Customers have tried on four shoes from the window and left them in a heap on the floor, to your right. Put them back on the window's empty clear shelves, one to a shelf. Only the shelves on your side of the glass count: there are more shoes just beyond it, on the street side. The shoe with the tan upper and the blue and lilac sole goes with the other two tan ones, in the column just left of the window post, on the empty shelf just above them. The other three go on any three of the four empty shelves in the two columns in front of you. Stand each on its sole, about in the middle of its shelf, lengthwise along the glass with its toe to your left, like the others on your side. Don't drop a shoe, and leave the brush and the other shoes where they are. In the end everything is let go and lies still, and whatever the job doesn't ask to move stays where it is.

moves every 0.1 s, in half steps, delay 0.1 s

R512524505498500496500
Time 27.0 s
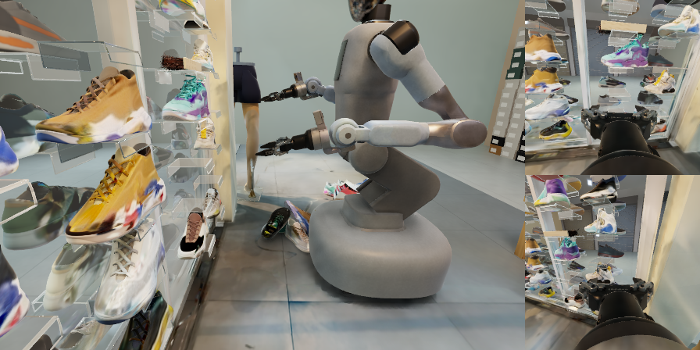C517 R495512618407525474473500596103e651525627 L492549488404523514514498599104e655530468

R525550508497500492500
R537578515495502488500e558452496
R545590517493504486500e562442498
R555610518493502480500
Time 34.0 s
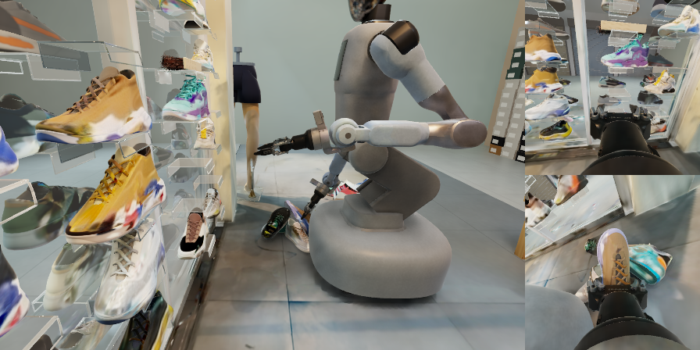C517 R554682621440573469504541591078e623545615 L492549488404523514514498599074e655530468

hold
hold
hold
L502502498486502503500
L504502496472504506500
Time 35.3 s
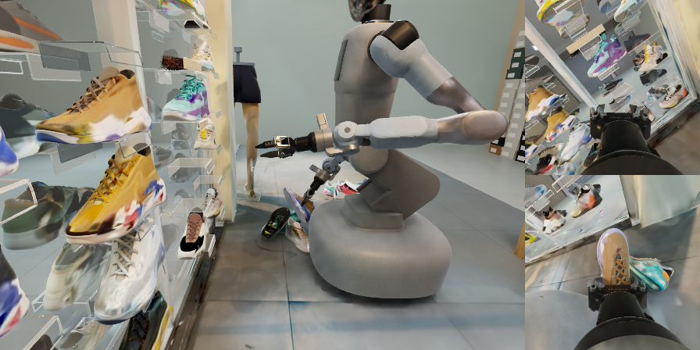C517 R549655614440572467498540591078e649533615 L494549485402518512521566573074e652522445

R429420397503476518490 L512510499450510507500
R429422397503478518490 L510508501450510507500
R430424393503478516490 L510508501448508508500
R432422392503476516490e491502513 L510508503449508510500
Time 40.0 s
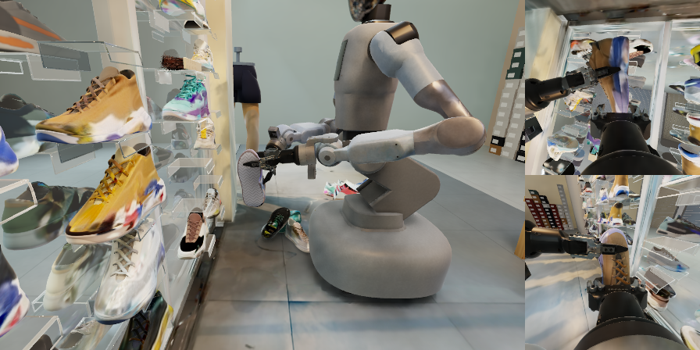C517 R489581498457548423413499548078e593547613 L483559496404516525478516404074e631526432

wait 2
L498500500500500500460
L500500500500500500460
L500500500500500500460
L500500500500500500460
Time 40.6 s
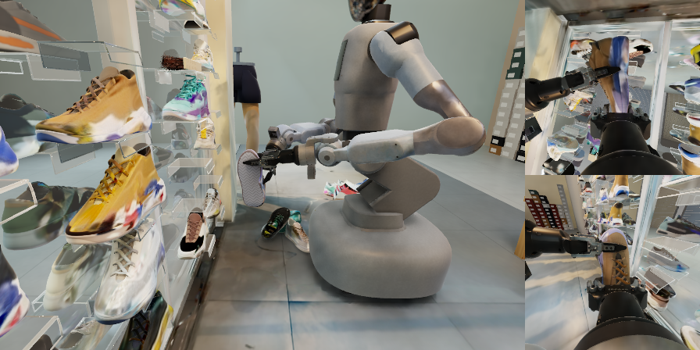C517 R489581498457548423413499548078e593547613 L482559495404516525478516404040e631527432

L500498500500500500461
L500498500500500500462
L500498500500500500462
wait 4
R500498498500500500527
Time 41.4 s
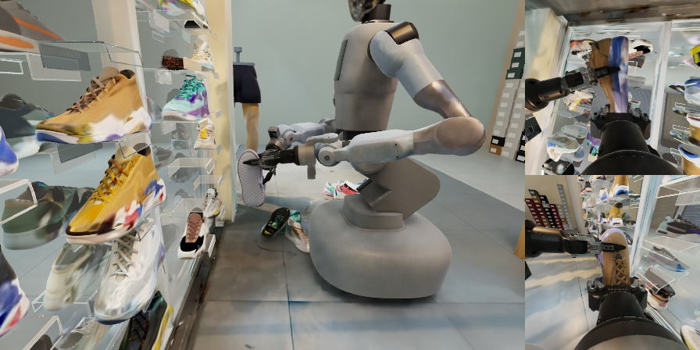C517 R489581498457548424413499548078e593547613 L482559496404516525478516404039e631527432

R500498498500500500527
R500500500500500500523
R500508504502500498508
R500508504
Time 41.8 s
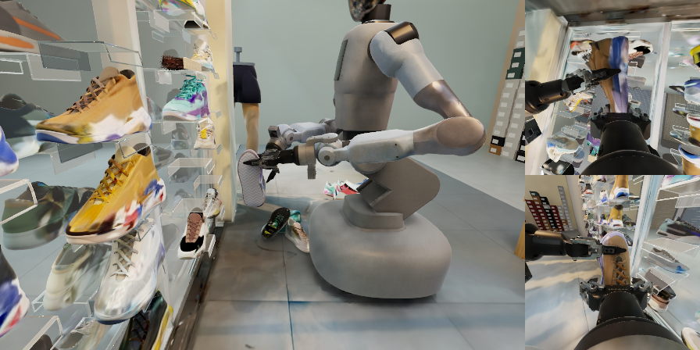C517 R489580497457547423413499548103e593547612 L482559496405517525478516404039e631527432

R500506504
R500504502
R500504502
R510490521
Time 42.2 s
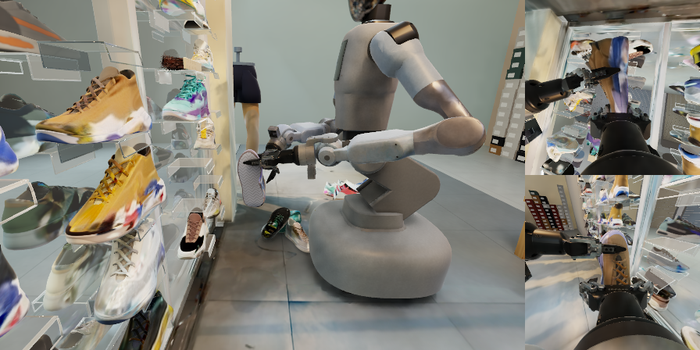C517 R489581498457548423413499548103e594547614 L482559496405517525478516404039e631527432

R521478539
R532464558
R542456563
R540458579 L494482476508498499490
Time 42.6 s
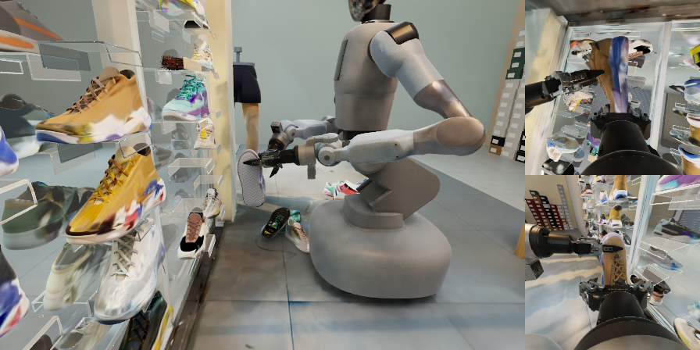C517 R494575509457548424413499549103e599544622 L482559496405517525478516404039e631526431

R536464586 L489462453516498499490
R523486603 L483440427522496500490
R516504611 L480430415526494500490
R510528620504502502500e539448573 L479420403528494500490e507448455
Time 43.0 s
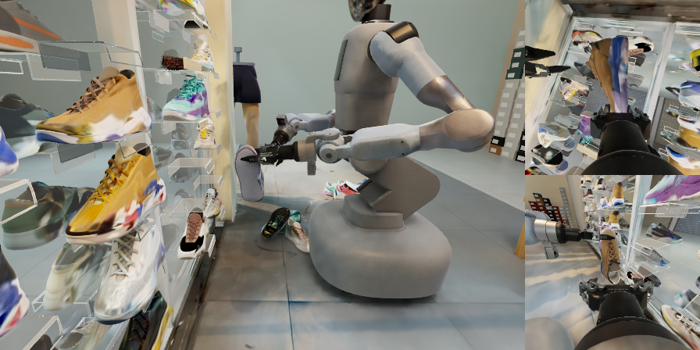C517 R499572529457548423412499548103e608537636 L480550483404514524481532407039e632520426

R510542618506502502500e537448566 L477414395530494500490e507446457
R519572603516502499500 L474412390530494500490
R526594590524504498500 L476416389530494500490
R539606565530506500500 L476416389528494500490
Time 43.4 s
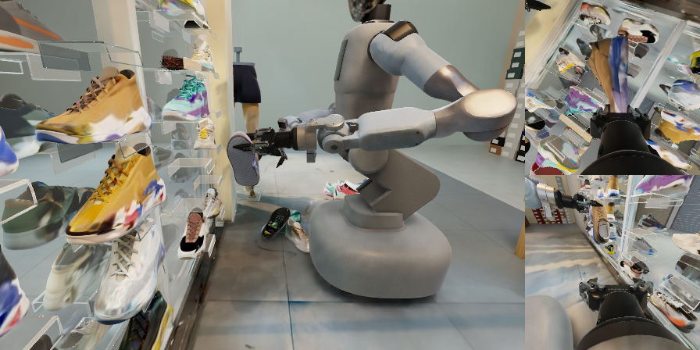C517 R502584551455555429413493549103e615529647 L475533463403510524485554417039e634512420

R544616555534506500500 L476420385530494500490
R553614542536504499500 L476418383530492500490
R551612549538506499500 L476420379530492498490
R556608550538506499500 L478418381530492500490
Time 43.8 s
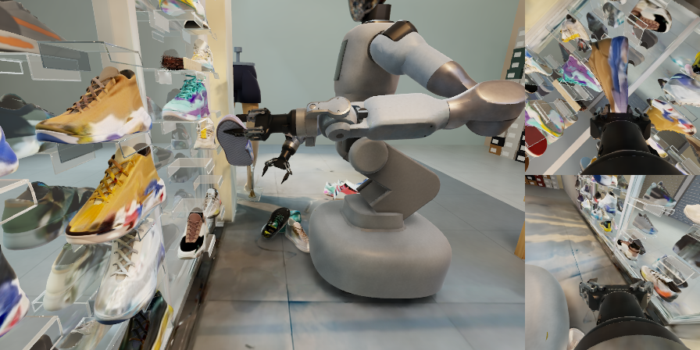C517 R510607563451571449416477549103e620526648 L471518441403507522490573432039e635509418

R556606552540506499500 L476416379530492500490
R558602556540506499500 L476416379532492500490e475488480
R558600560540506499500e532516470 L475414375532492502490
R563598568542508499500e536518463 L475418375530492500490
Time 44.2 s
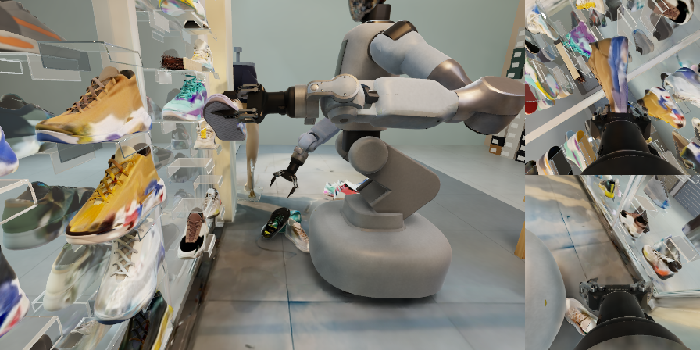C517 R519627576448582475419461543103e624527645 L466502419402503519494587452039e631506415

R567592568544508499500 L475420373530492500490
R565586570544506499500 L477416375532492500490
R559582568540506499500 L479418375532492500490
R534580552530506498500e520532440 L479418377532492502490
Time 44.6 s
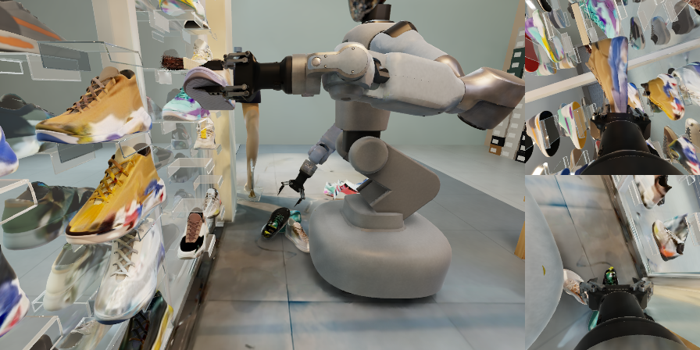C517 R530644591446584505422448533103e629532637 L462488396401502515498596474039e623502410

R510578535520504497500e510538435 L480422379532492500490
R494560523508504499500 L485436397526492500490
R485542517 L488442413520492501490
R488520507 L491456432516496501490e477458480
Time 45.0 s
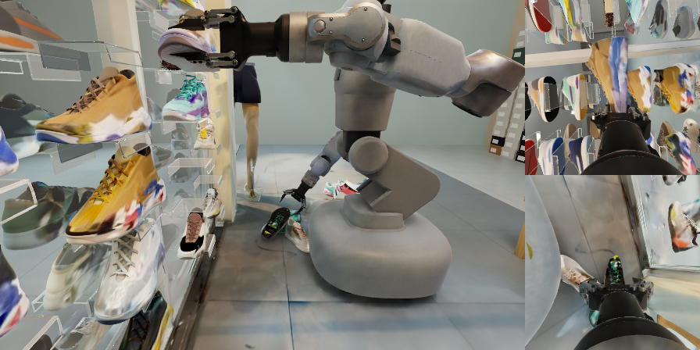C517 R530657596447584513422446530103e630537628 L458476377401501510500600493039e615495405

R494506500e510508477 L492458440514496503490
Re515504479 L497476462508498501490
R506502498 L501492482
R506502498 L502494494
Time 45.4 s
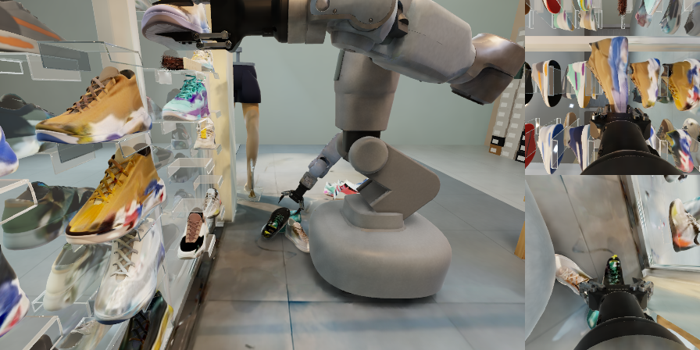C517 R528657597447583513422445530103e630538626 L457472370400500509500600499039e612490402

R504502496 L500492496
L500490498
L502488498
L502490498
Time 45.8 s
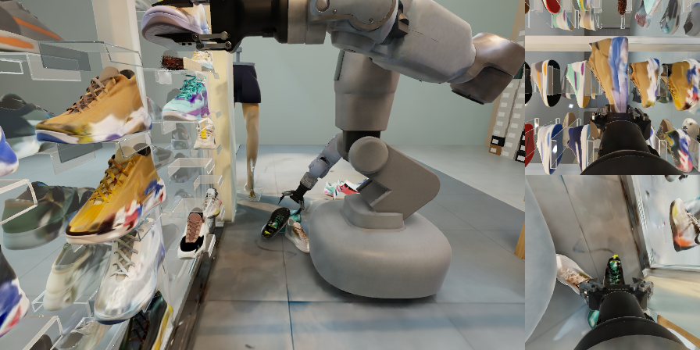C517 R529657596447584513422445530103e630538626 L457472370400500509500600499039e612489402

L500492498
L500496498
hold
hold
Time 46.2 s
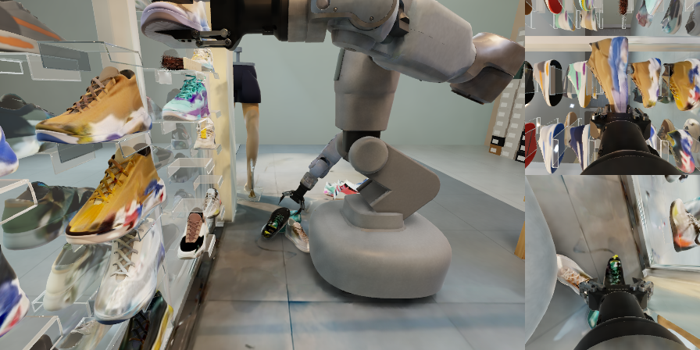C517 R529657596447584513422445530103e630539625 L457471369400500509500600499039e611488402

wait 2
R488516503502502498500 L474500502
R478534506504506496500 L448500502502502502490
R466542508506508496500 L434504501
R467546510508510495500e466532438 L433512495500502498490
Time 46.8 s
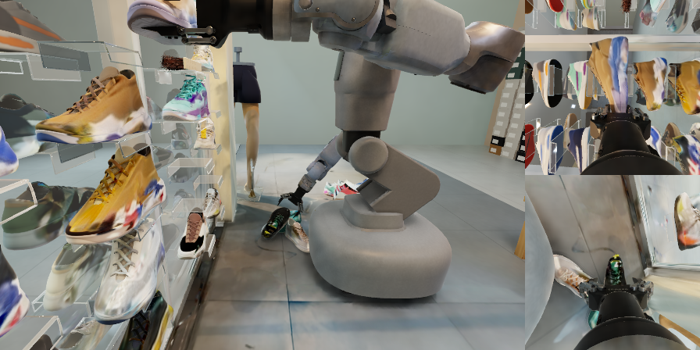C517 R526663597449585516422447532103e626542620 L448469371401497511497600501039e606478400

R469546510508510495500e465532434 L439514494
R470548508506510496500 L447516494
R469546514508508495500 L451524493
R469544512508508495500 L454530495498498494490
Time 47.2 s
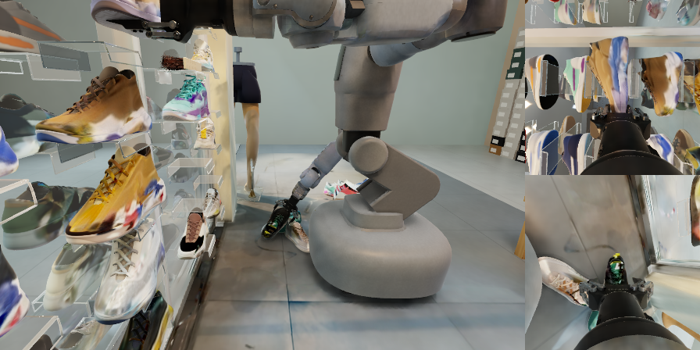C517 R520672598453585524422448534103e618547610 L436467371401495511495600502039e594457399

R473540512506508498500 L454530495498498494490
R475538516504506498500 L452524497
R481536517 L452514495
R479532515 L452510495
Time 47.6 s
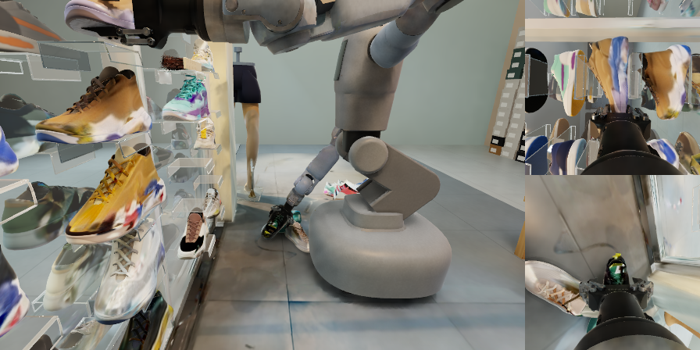C517 R515680599455585527423448536103e608550603 L426470371401497511497600501039e579446402

R483530513 L452510495
R483528513 L452510495
R491516511 L466514496
R495504508 L481518493
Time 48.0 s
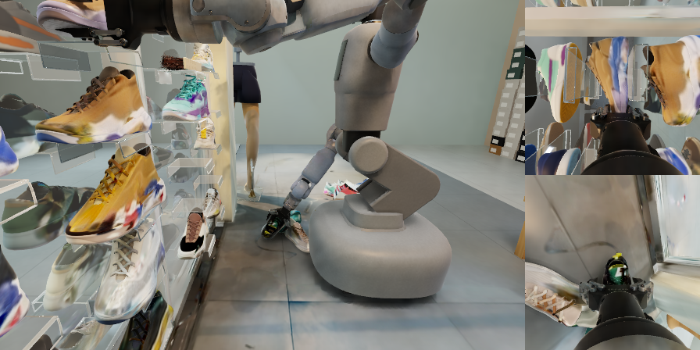C517 R512685602456585528422448536103e602550600 L417470371401497511497600501039e569445406

R496500502 L495516492
R494498500 L500508494
R494498500
R494498500
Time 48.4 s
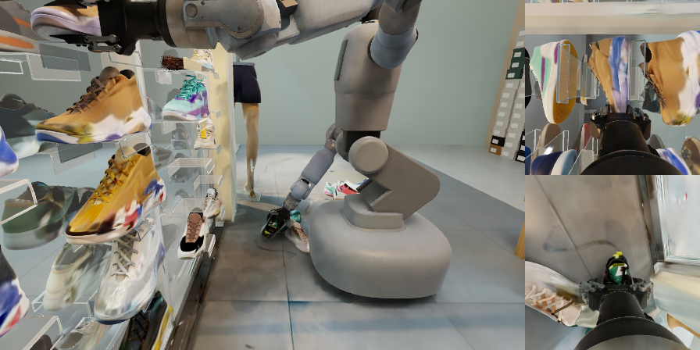C517 R513686602456585528422448536103e601550600 L416472370401498511498600501039e566445407

R496498500
hold
hold
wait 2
R500500500502500500460 L500500500500500500528
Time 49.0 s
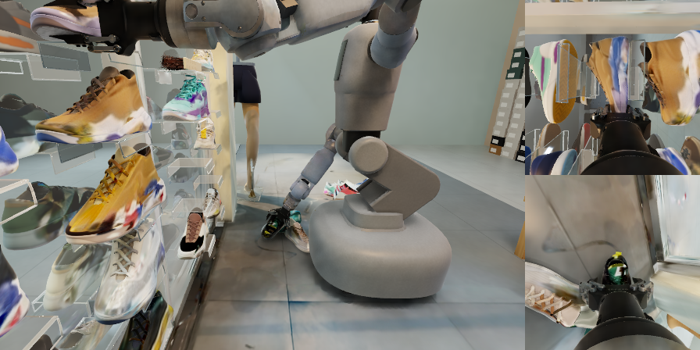C517 R512685602456585528423448536103e601550600 L417472370401498511498600501039e566445407

R500500500502500500460 L500500500500500500528
R500500500500500500460 L500502500500500500524
R504502500500500500460 L500508500500500498508
R504502500500500500460 L500508500
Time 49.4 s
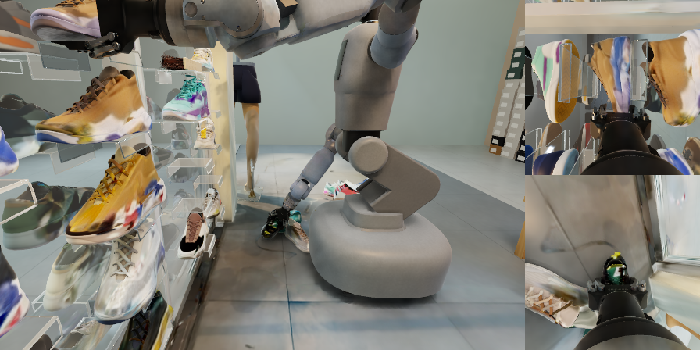C517 R512685602455585528423447536078e600550600 L416471370401497510497600501065e566445407

R502502500500500500460 L500508500
L500506500
L500504500
hold
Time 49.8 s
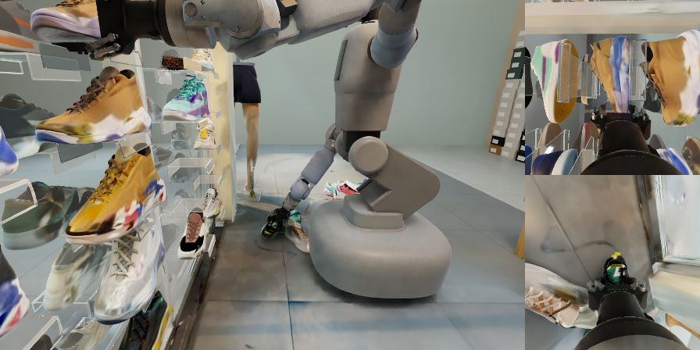C517 R512685602455585529423447536078e600550600 L416472370401497510497600501065e567445406

hold
L528502498
L554502496
R503478508 L582498490
R503456516 L594494495
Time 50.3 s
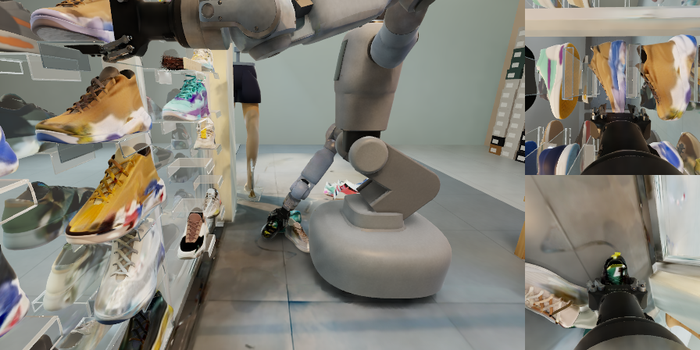C517 R512684602456585528423448536078e603550602 L426474369401499510499600499065e579450403

R500428526 L600492501502502504500
R494412524500496502490 L601490507502504506500
R485400513504480504490 L581498546497510510500
R482398505508466505490 L564494582491514517500
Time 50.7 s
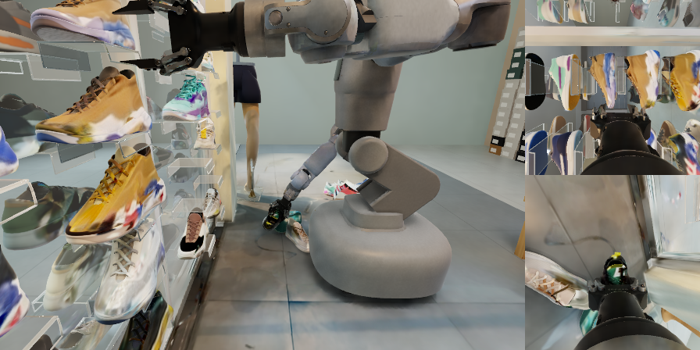C517 R513669608455585527420448531078e611547614 L446480369401501513501600497065e602471399

R485420487510456505490 L540512611483520515500
R488438477512450505490e526472554 L526536620479522512500
R494452464512448505490e525476540 L521556627479522510500
R502458466512450503490 L523562625479522510500
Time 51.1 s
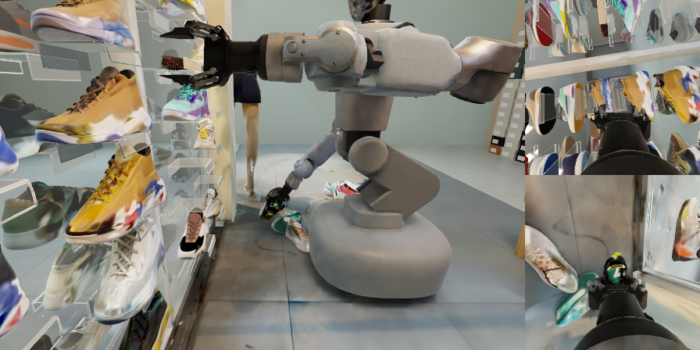C517 R511656604445582517417444498078e616541628 L453485392404495527490598482065e611490402

R504460466514450503490 L525568623478520508500e524502504
R501460462514448505490e505474544 L526566618478520508500e522488498
R499462452514446505490e503476538 L529574622478522506500
R503464454514450505490 L528576618478522506500
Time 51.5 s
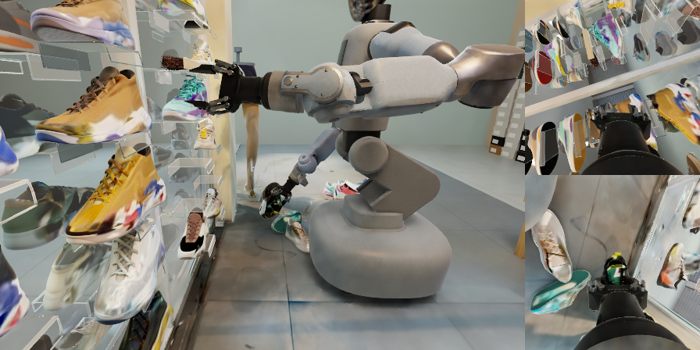C517 R512649597439579504426445462078e616535638 L458499415409496541481593468065e615492404

R500464446514448505490 L530576616478520508500
R494462438514448505490 L532574614480520507500
R487460435514448505490 L534576614480522507500e498498498
R489462433512448505490 L534572612480522507500e492496497
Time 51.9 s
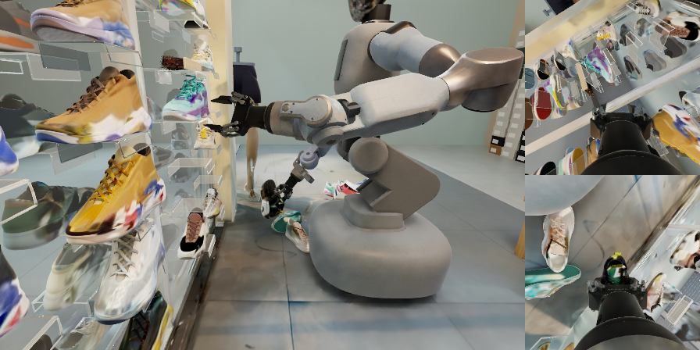C517 R513643585439578489447450432078e612531645 L464515438416499554471585456065e616493404

R487464429512448505490 L534574610478520508500
R485466429514448505490 L536576610478520508500
R481466423514448505490 L538576608480520507500
R479466423512450505490 L537576606480522507500
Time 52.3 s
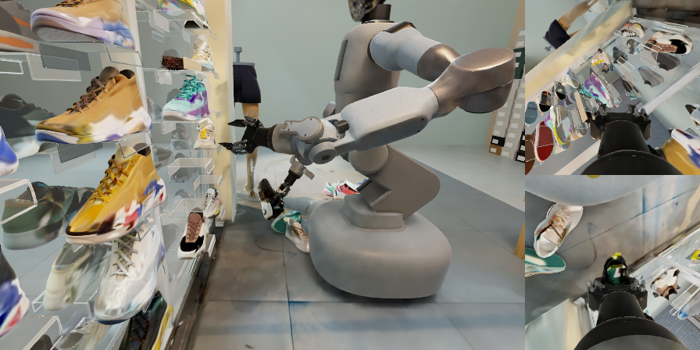C517 R512637571444579475479457412078e603529648 L472532458424506565460575447065e614495405

R476466419513450507490 L537578604480522507500
R474468418515448507490 L535578602481520509500
R474468416512448505490 L537578602483520509500
R474466418512448505490 L537580600482520507500
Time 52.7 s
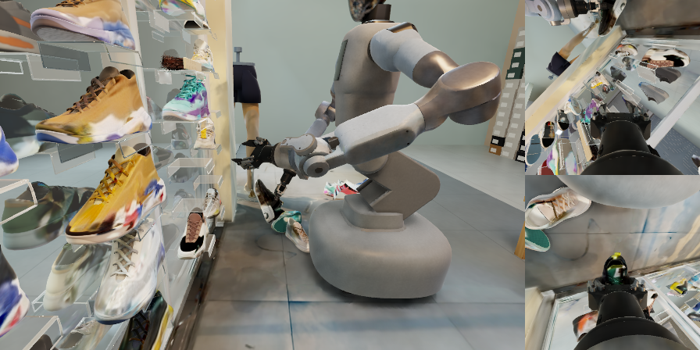C517 R509633555454581463515466407078e591528647 L480551478434513574449563442065e611503407

R475470428512450505490 L537582594480520507500
R477474431512452505490 L536586590479520510500
R480478447512458505490 L536588588479520510500
R483480455508464505490 L536590586480518507500
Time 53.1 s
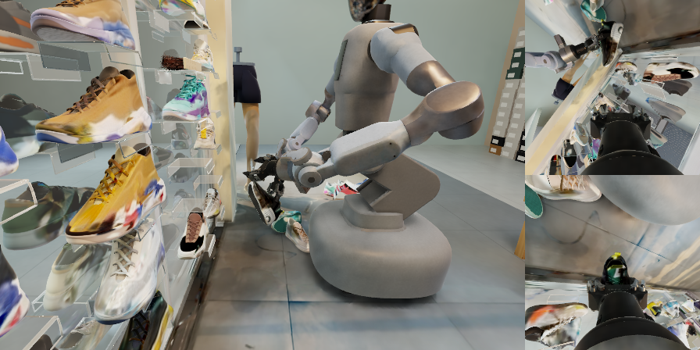C517 R506628542466584457547476415078e578528643 L488569497444523580436550442065e608512412

R488488471506474504490 L536588580480518507500
R490492479506482502490 L535588578480518507500
R493494488502492502490 L526570562484514505500
R493494492e474484504 L519554549488512505500
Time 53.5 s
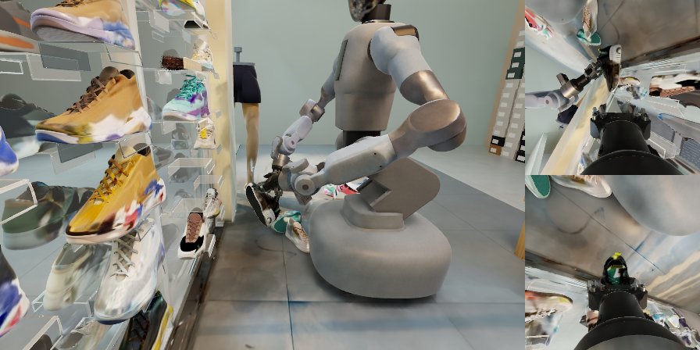C517 R504626537471585456559479422078e570526641 L496587512453532582427539444065e605519418

Re474482506 L515546539488510505500
R496498502 L515544537490510505500
R494496502 L508524524496506502500
R496496500 L501504508
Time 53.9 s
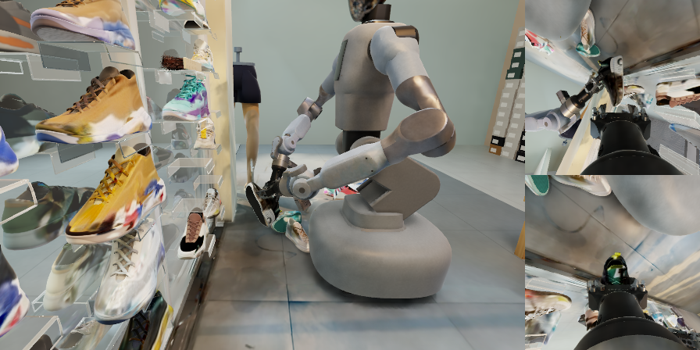C517 R504626537471585456559479422078e567525641 L499596518458537583423534446065e603523421

L496496502
L496496502
L496494502
L498496502
L498496504
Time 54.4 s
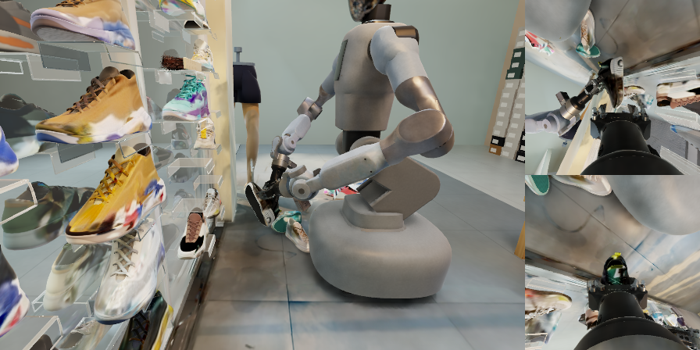C517 R504626537471585456559479422078e567525641 L499596518457536583423533446065e603524422

L500496502
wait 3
L491508521500496498525
L485518537500490494525
L478526554500490494517
L474528558500494496505
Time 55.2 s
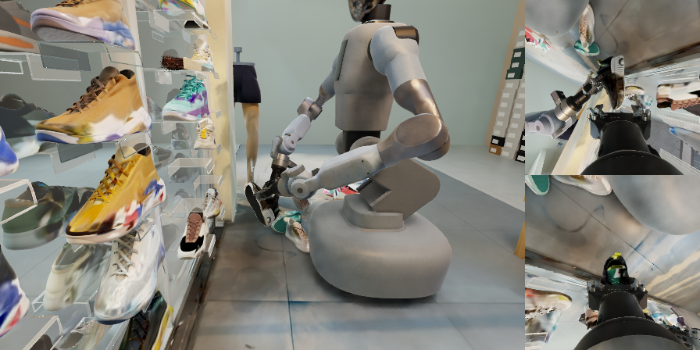C517 R504626537471585456559479422078e567525641 L496599525454538581427535442088e601528426

L468528552
L467530546
L472526536
L478522528
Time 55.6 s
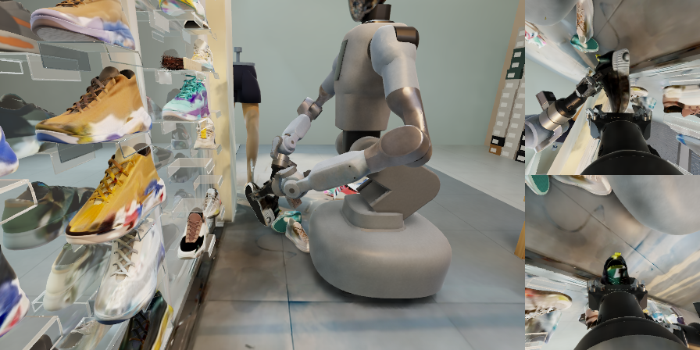C517 R504626537471585456559479422078e567525641 L490603535454537581427536442089e597534433

L489516511
L494508500
L500506496
L500506496
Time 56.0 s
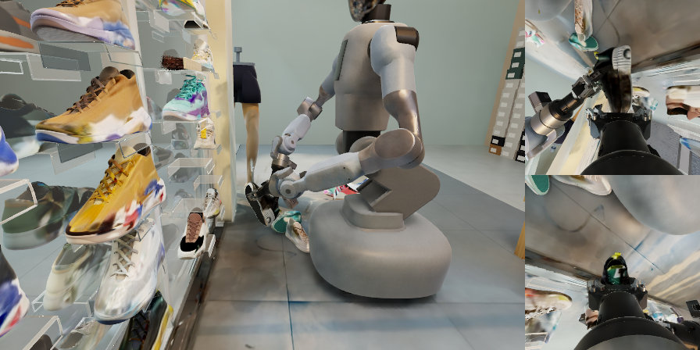C517 R504626537471585456559479422078e567525641 L489604537454537580427536441089e595536436

L500506496
L500506496
L500506498
hold
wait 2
